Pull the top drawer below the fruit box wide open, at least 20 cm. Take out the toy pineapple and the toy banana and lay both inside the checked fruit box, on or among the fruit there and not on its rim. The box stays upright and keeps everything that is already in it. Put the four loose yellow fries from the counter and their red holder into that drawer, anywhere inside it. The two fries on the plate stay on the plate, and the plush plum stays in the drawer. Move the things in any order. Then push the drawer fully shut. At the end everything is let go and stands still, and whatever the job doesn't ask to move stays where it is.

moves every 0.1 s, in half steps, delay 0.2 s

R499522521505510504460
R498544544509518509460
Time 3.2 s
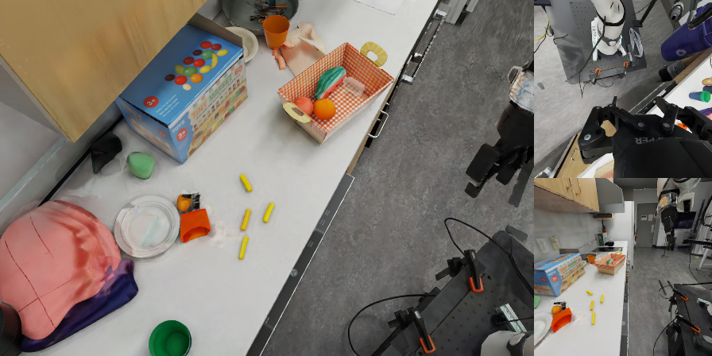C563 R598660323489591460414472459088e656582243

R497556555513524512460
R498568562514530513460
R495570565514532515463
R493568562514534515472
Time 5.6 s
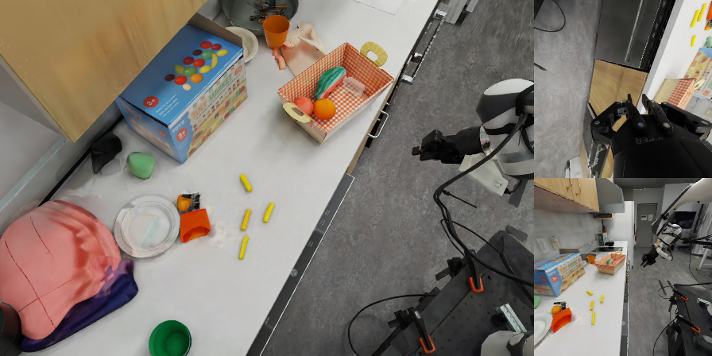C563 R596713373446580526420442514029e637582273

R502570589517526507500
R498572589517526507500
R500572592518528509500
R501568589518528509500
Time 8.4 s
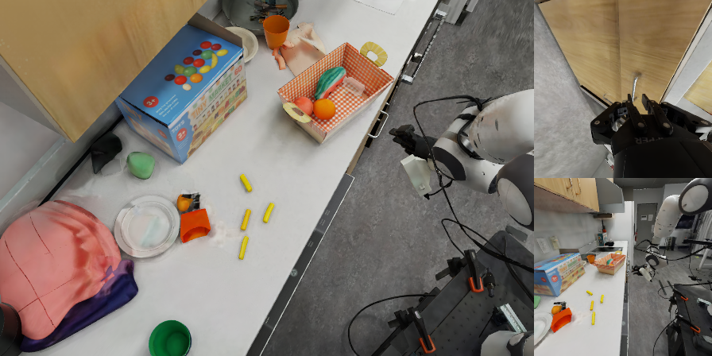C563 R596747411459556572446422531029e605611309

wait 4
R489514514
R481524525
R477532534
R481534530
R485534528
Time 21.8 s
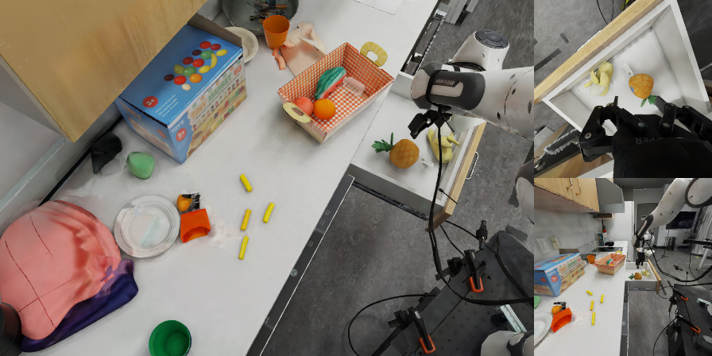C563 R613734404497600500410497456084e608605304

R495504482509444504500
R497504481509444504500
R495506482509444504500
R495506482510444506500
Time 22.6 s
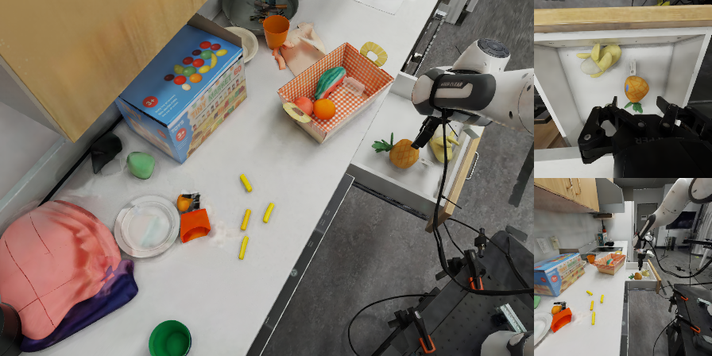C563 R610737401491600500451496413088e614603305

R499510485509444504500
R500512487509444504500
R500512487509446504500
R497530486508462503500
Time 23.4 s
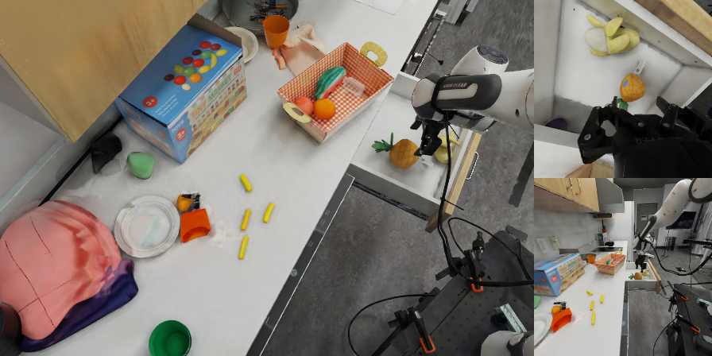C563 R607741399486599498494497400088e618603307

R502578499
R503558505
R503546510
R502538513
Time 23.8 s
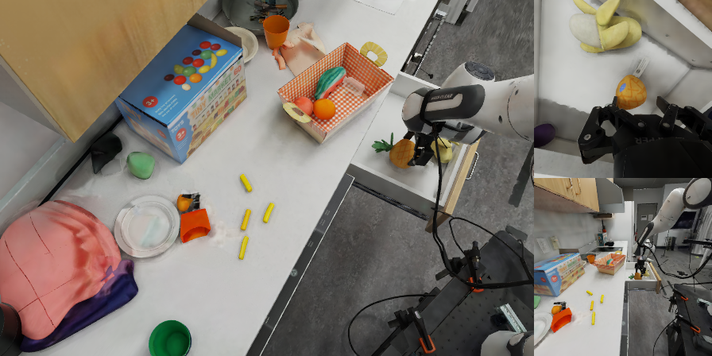C563 R605751396487599498497497400088e616608311

R500534513
R501534511
R501534511
R503536510
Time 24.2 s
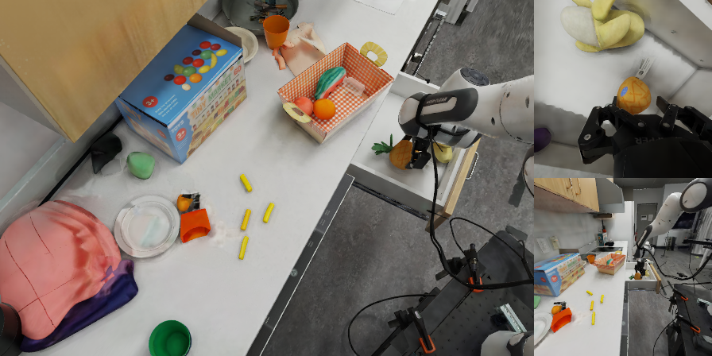C563 R605756396487599498497497400088e615611313

R503536510
R503532510
R505524509
R505518509
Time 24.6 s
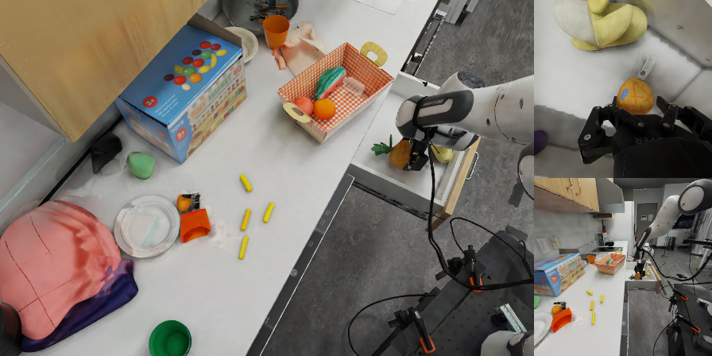C563 R604759396487599498497497400088e615612315

R505514509
R505512509
R505514509
R505514506
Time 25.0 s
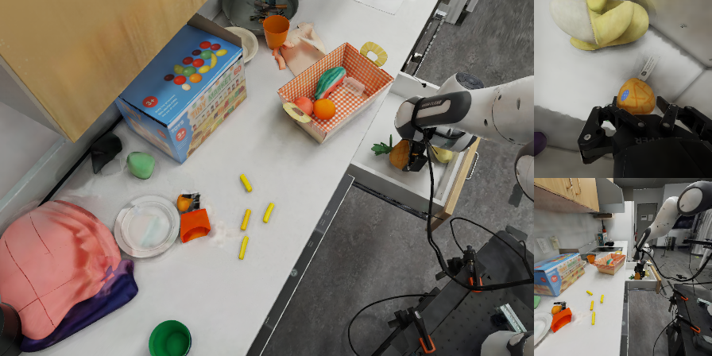C563 R604760397487599498497498400088e615613315

R504510503
R503506501
hold
hold
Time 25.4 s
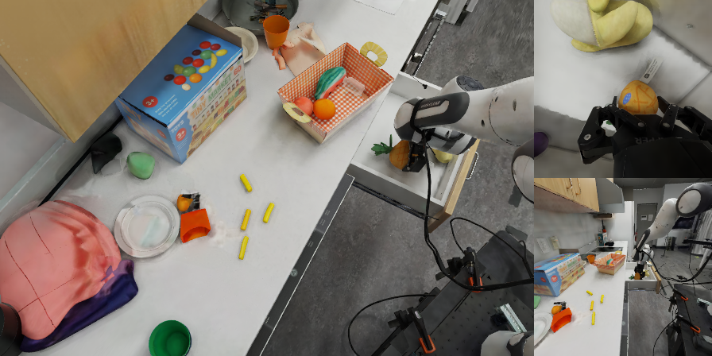C563 R605762397487599500497500400088e614614316

R498496501
hold
hold
hold
hold
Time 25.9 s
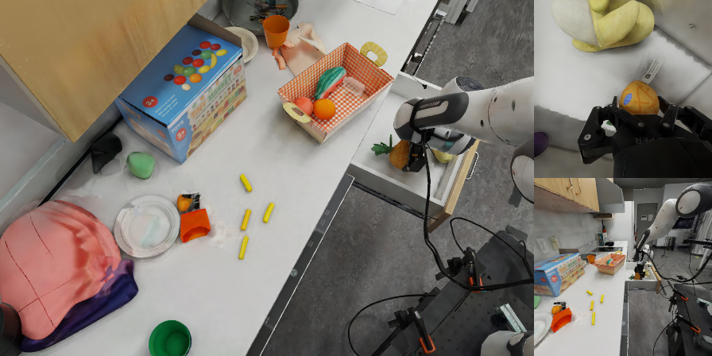C563 R605762398487599501497500400088e614615316

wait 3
R499498498498502501460
R499498498498502501460
R499498498498502501460
R498498496498500501460
R502466495498500501460
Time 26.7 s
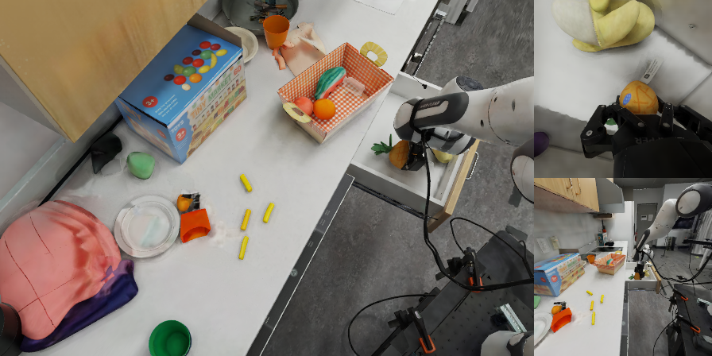C563 R605762398487599501497500400073e614615316

R502434495498500501460
R507410492497508499460
R512396485496514497490
R517402476494528496490
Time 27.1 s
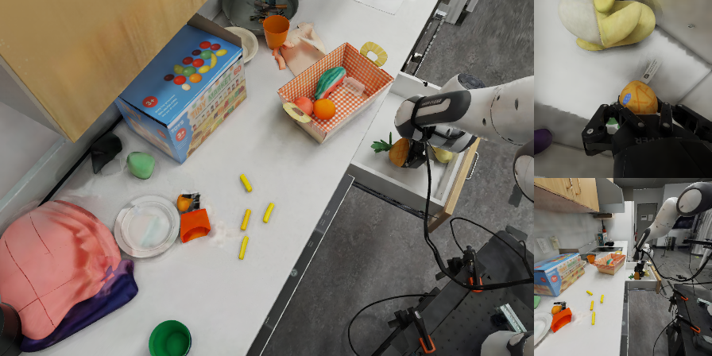C563 R604759399486599501497501400070e615613315

R517414467494540496490
R518434464493548495490
R519448463493550495490
R515456468490552494490
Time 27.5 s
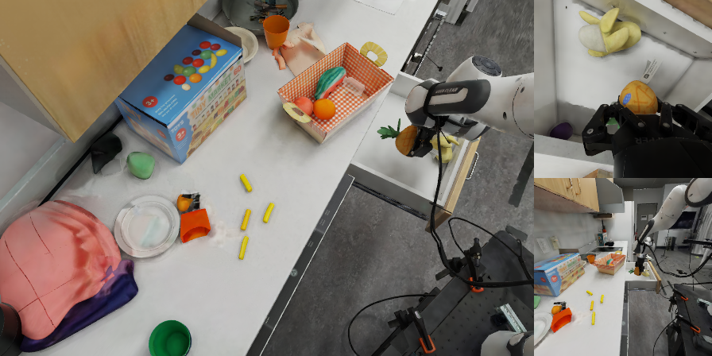C563 R605747400485599503486500401070e616606310

R512458471490554494490
R508456476492556493490
R503452479493556495490
R496448479493556495490
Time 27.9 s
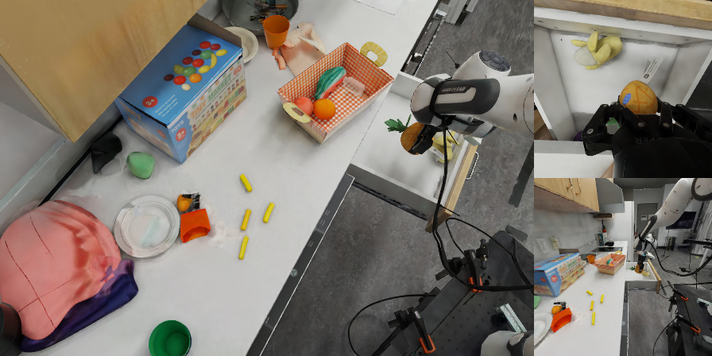C563 R607740399487599504460498408070e616602305

R493444481493556495490
R489440483493556495490
R487438484493556495490
R482434487493556495490
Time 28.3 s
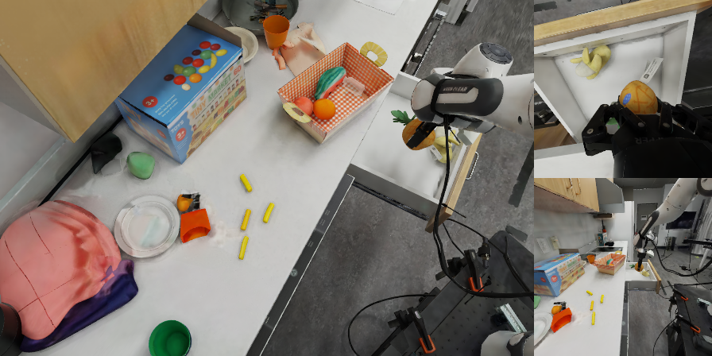C563 R606734398489599505436497423070e614599301

R479430490493556495490
R474424493493556495490
R470420499493556495490
R466416504493556495490
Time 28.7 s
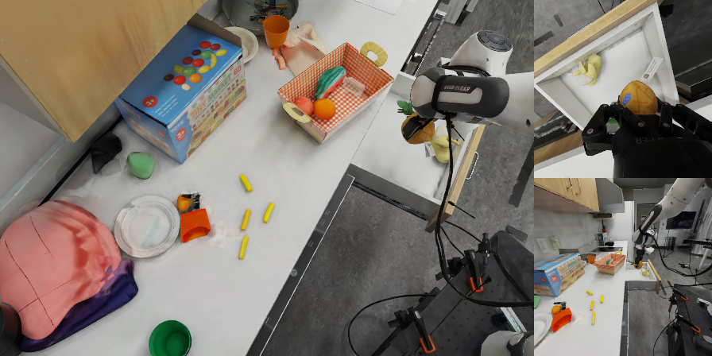C563 R602724398492600505415495447070e614596295

R463414507495558494490
R466420508494556492490
R468428507494556492490
R472434507494556492490
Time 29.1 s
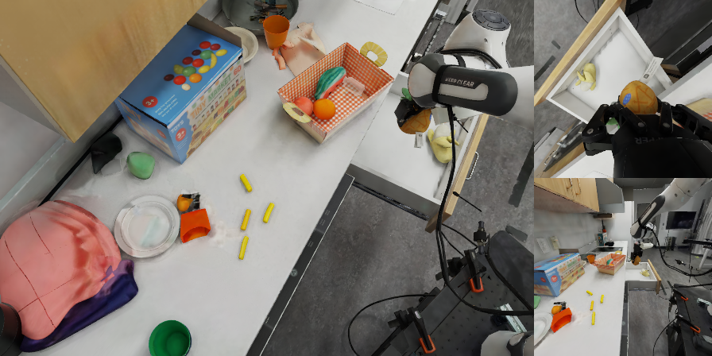C563 R595713399493600504404494473069e614593291

R477438507494556492490
R479438506493558490490
R478438509493558490490
R478438509495558489490
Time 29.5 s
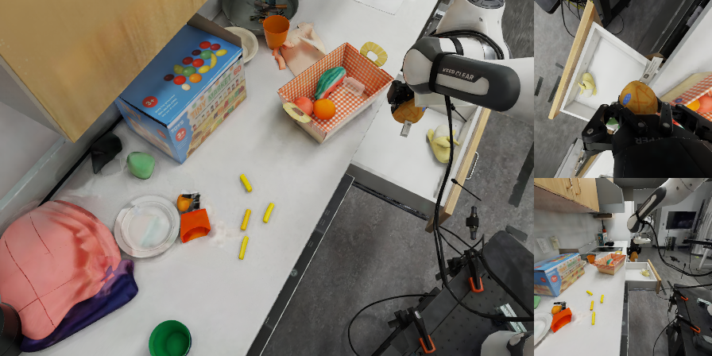C563 R589703400494600503400494501069e613593289

R477440512495558489490
R478444514494558488490
R479444515494558488490
R489462514495540487490
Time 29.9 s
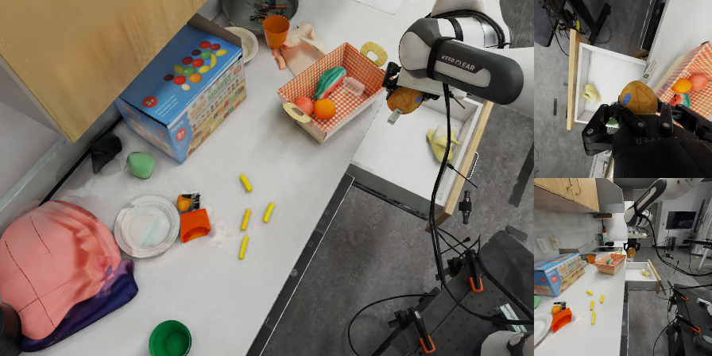C563 R584694401494600501405494529069e612593288

R499480512498524487490
R506494508500512487490
R512502505499508489490
R512502505499506489490
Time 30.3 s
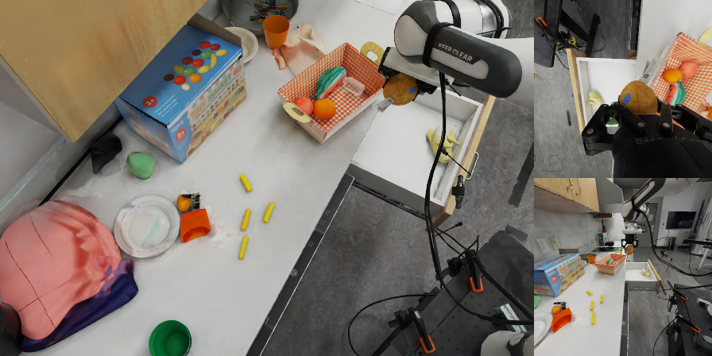C563 R580688402495600500411496546069e610593288

R512500505499504489490
R509498504500504491490
R504498503501502493490
hold
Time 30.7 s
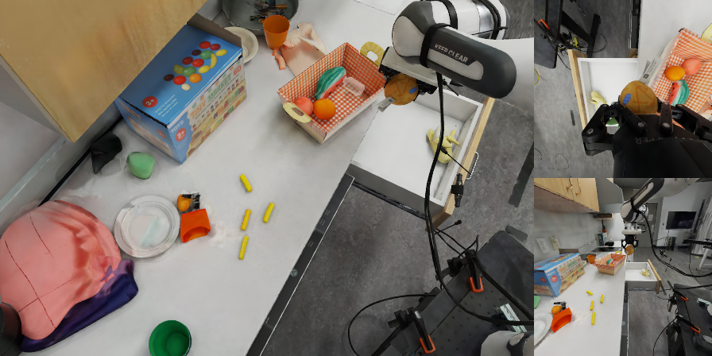C563 R581689402498600500413498548069e609594288

hold
hold
hold
hold
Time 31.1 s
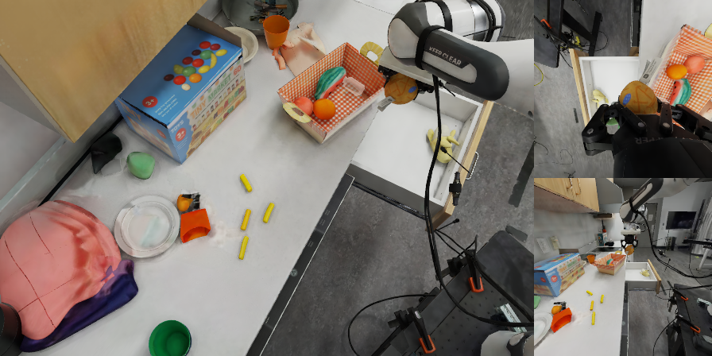C563 R581689403501600500413501549069e608595288

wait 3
R474496511499488503490
R448494526497476504490
R440492533497472504490
R427496546497468504490
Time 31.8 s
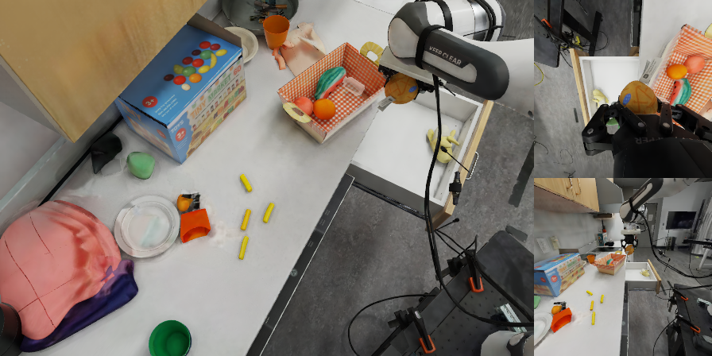C563 R582688403501600500413501549069e608595288

R420500554496464506490
R428504552496466506490
R425512556496462506490
R422520558496456506490
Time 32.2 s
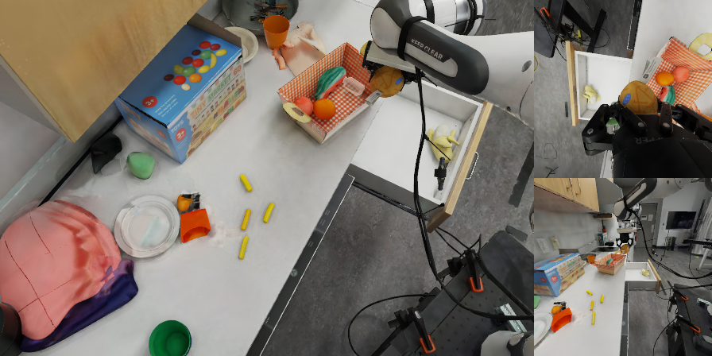C563 R571686407500600499406501534069e604600293

R423536557496458506490
R427554555496464506490
R443576547498476505490
R457592540498486505490
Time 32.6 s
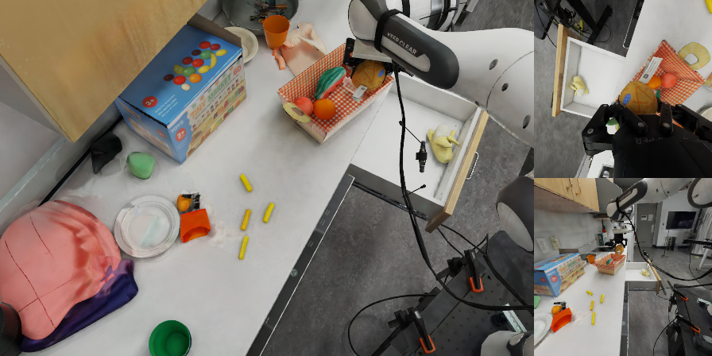C563 R562687411500600498402500518069e600606299

R471586531498492505490
R478578527501494506490
R484568526502494508490
R485558523503496510490
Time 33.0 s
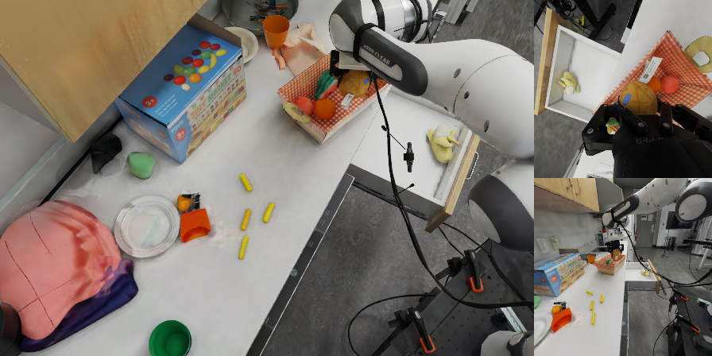C563 R556698414501600495401501510069e596615306

R489550522503496510490
R490542521503498510490
R489536519505498509490
R488532517505498509490
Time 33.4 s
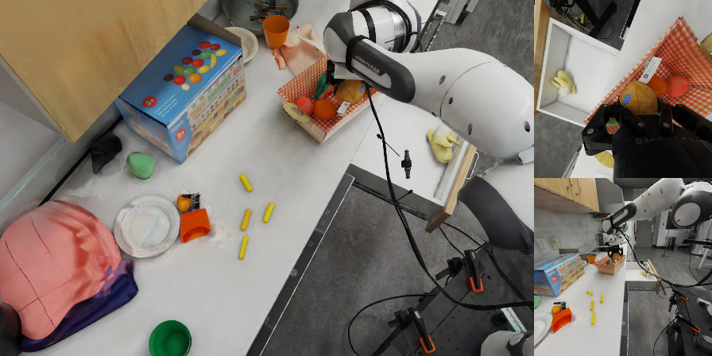C563 R555708416502600495400502509069e595620308

R489530514503498510490
R490530512503498510490
R491530513503498510490
R493530513503498510490
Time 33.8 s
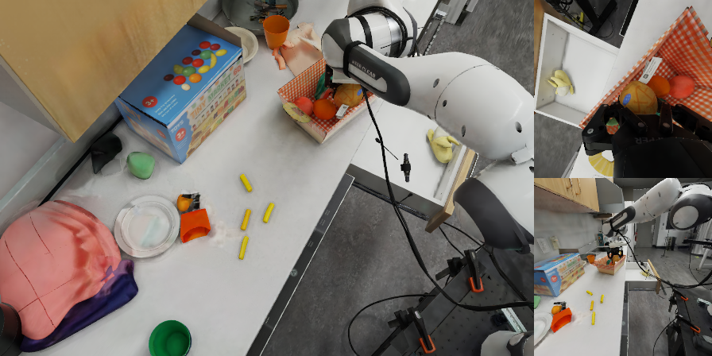C563 R555712416502600495400503509069e594621308

R493524513503498510490
R492518511503498510490
R492512511503498510490
R492510511503498510490
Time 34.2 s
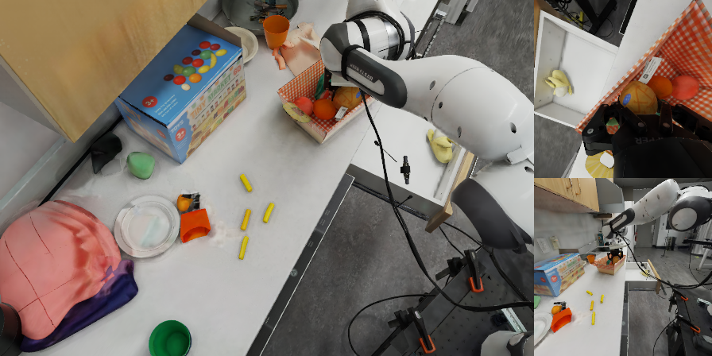C563 R555714416502600495400503509069e594622309

R492510511503498510490
R492510511503498510490
R495510507502498508490
R499508503501498506490
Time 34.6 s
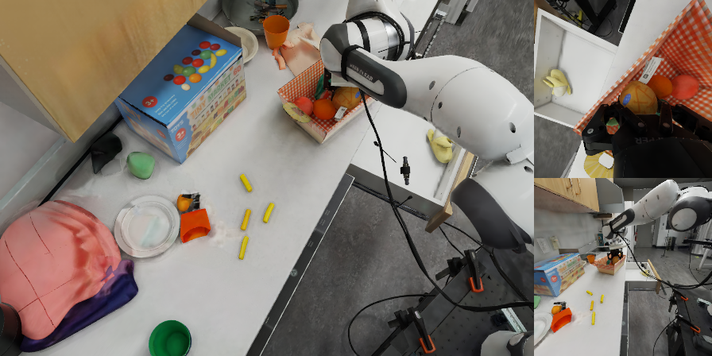C563 R554715417501600496400501509069e594623309

hold
hold
R498496496
R498494496
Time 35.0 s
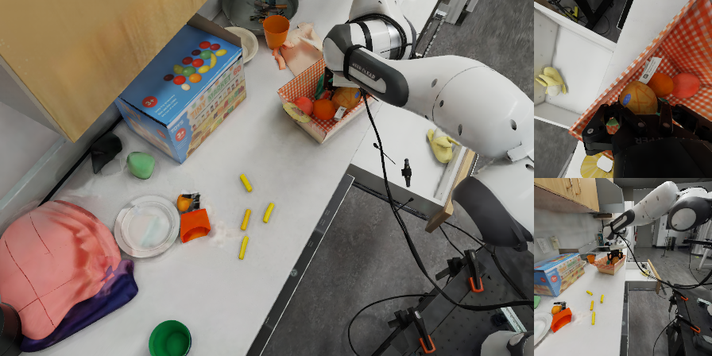C563 R554716418498600497400498508069e594623310

R498494496
R501494497
R501494497
R501496497
R501498497
R503500496
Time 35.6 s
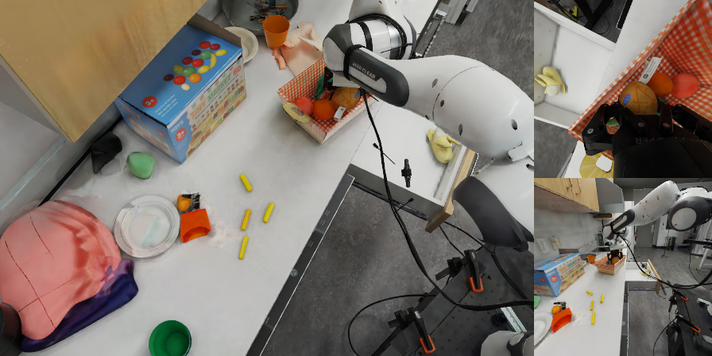C563 R554716418498600497400498508069e594623310

R503500496
hold
hold
hold
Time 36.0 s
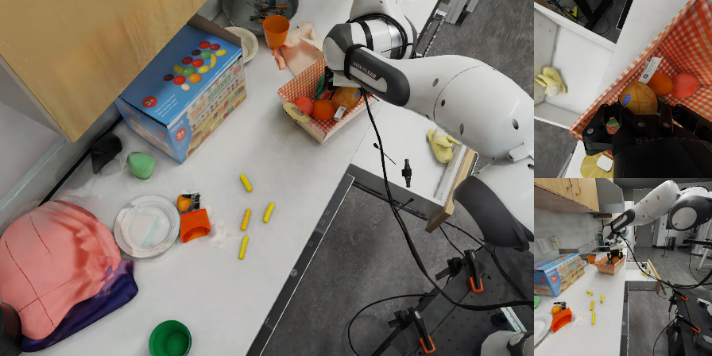C563 R554716418497600497400498508069e595622310

hold
R499500498500500500519
R499500498500500500519
R500472500500500500519
R501444502500500500513
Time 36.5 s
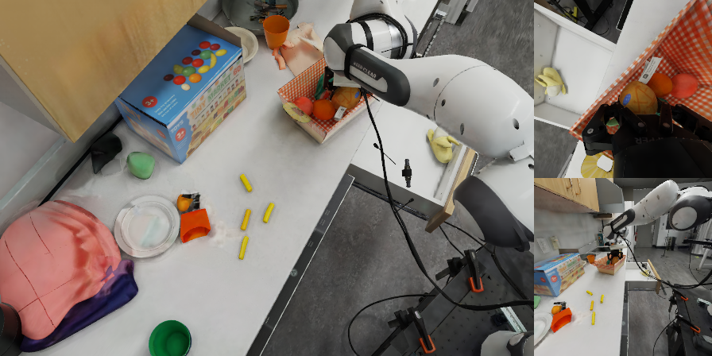C563 R554716418497600496400498508069e595622309

R514406502
R530378501497500495500
R562396502495500491500
R583426505493500490500
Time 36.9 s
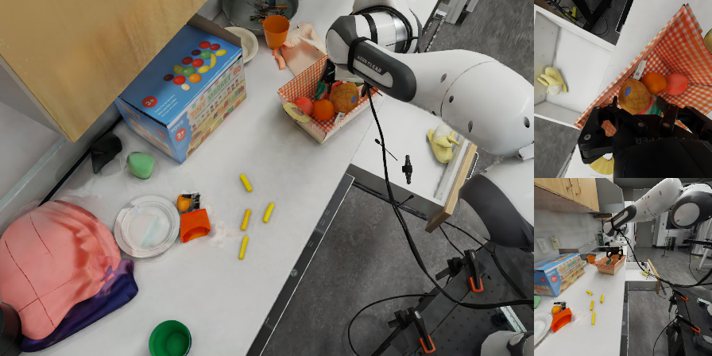C563 R554709418496600497400496508088e596619309

R594462508493500490500
R601486509492500488500
R605494507492498488500
R599494501492498488500
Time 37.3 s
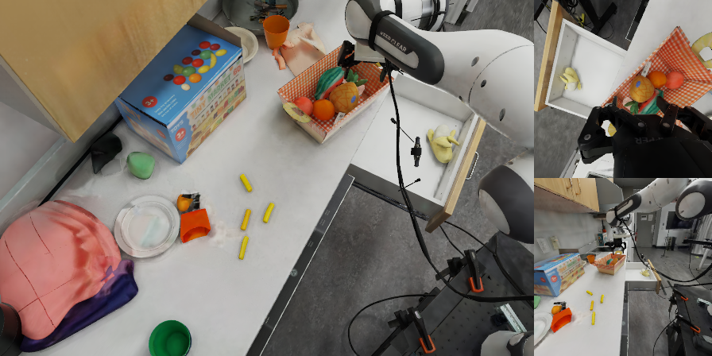C563 R564696418498600495400498508088e600614307

R600490498492498488500
R602484498493500490500
R597484498491500491500
R600490498491500491500
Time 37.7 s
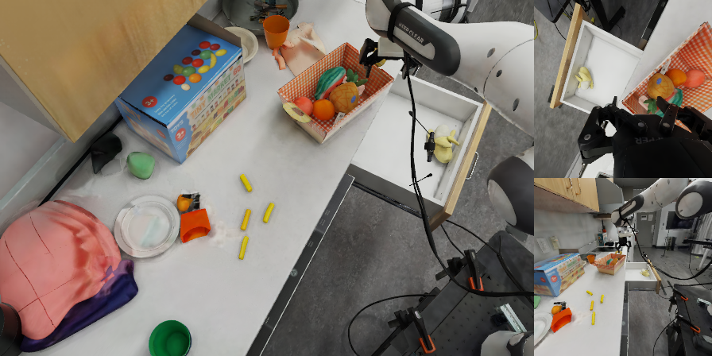C563 R578695419502600491400503507088e604613309

R603500499490498489500
R598506499492498488500
R594522499492498488500
R591534498492498488500
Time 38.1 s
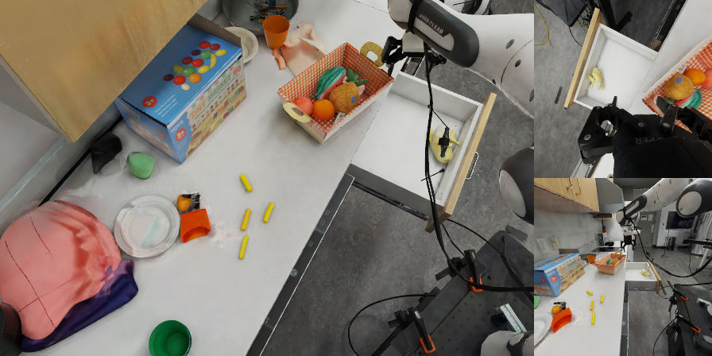C563 R592694419505599488400506507088e608611310

R585540499490498489500
R581554504491500487500
R576566508491500487500
R569574512493498486500
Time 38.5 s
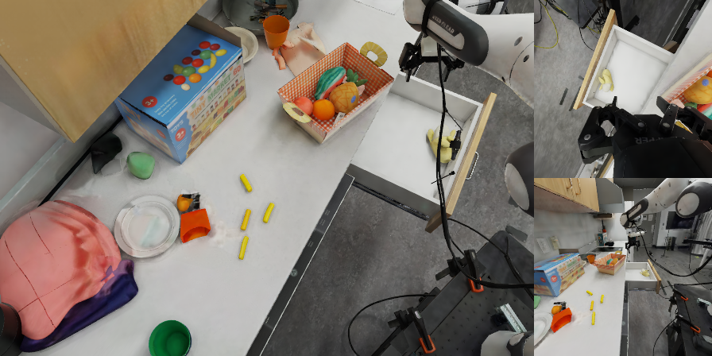C563 R603698418508598484401509505088e610611311

R564584515494498488500
R559588519495498487500
R556588521498498487500
R555590524498498487500
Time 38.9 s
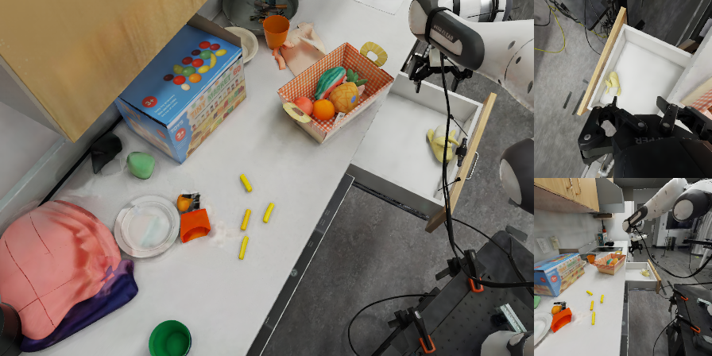C563 R613708417511597478401513505088e611615315

R555590524498498487500
R555588524496498488500
R557588523496496488500
R556586526498496487500
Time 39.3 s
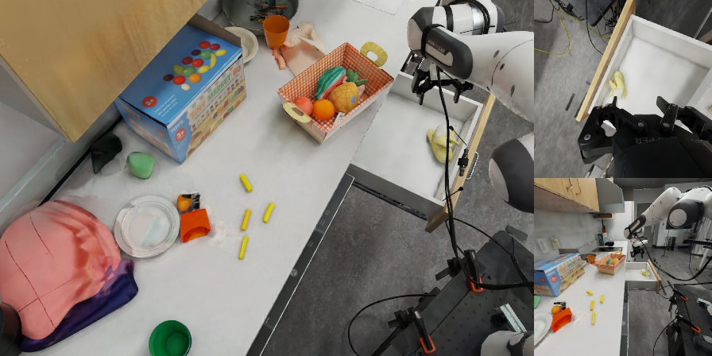C563 R620721416515596475401516504088e610620318

R550578528499496489500
R540562531500498491500
R534552532500498491500
R531544534500498491500
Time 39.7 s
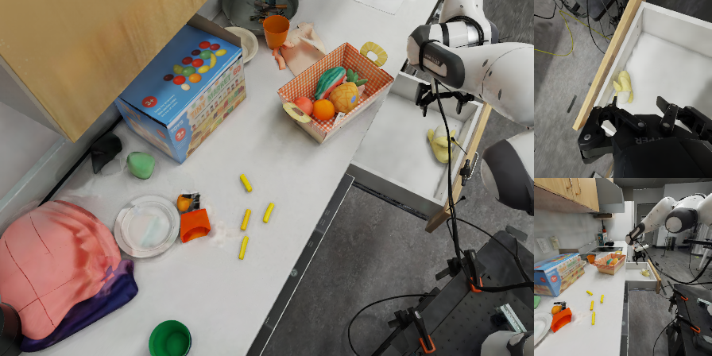C563 R626731416518594472402519503088e611625322

R526540534503496492500
R525538532503496492500
R522534529501496493500
R522530529501498493500
